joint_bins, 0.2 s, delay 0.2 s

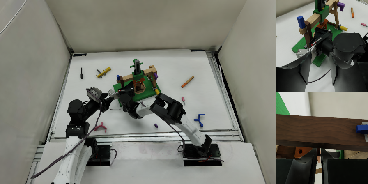R joints 60 138 80 50 54 -84, 408 88 108, 99 11 -7, 7 1 100, 6. L joints -3 28 22 0 37 3, 239 195 235, 78 -62 -8, -63 -78 1, 36. Camera -191 23 964, 53 2 -85, -1 -100 -3

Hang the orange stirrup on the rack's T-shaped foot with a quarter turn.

127 125 117 137 117 125 0 128 128 128 128 128 128 103
